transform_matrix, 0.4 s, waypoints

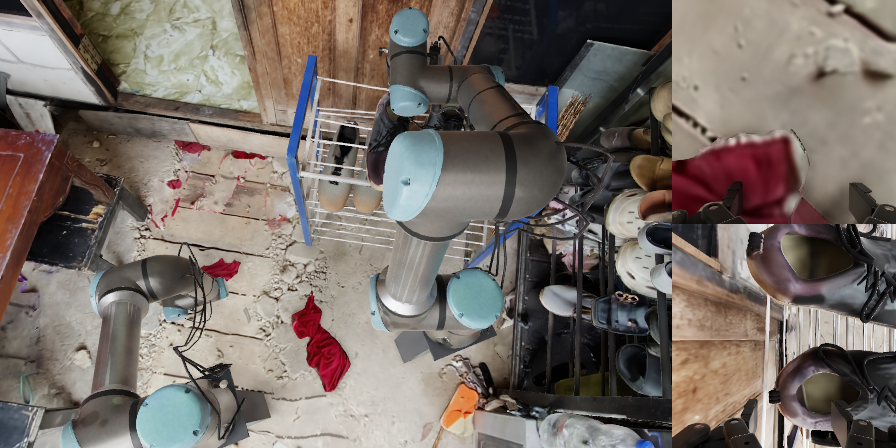R 568 -400 123, 22 -14 -97, -85 47 -26, 63. L 509 382 -706, 1 -11 -99, -8 99 -11, 87. Camera -83 22 1146, 33 -13 -94, -36 -93 0
right matrix: -0.488 -0.846 0.217 0.568 -0.873 0.468 -0.138 -0.400 0.015 -0.257 -0.966 0.123; gripper: 0.063
left matrix: -0.996 -0.083 0.015 0.509 -0.084 0.991 -0.106 0.382 -0.006 -0.107 -0.994 -0.706; gripper: 0.087

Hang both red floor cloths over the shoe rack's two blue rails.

right matrix: -0.489 -0.845 0.218 0.567 -0.872 0.469 -0.139 -0.399 0.015 -0.258 -0.966 0.131
left matrix: -0.996 -0.084 0.012 0.507 -0.085 0.991 -0.106 0.382 -0.003 -0.107 -0.994 -0.712
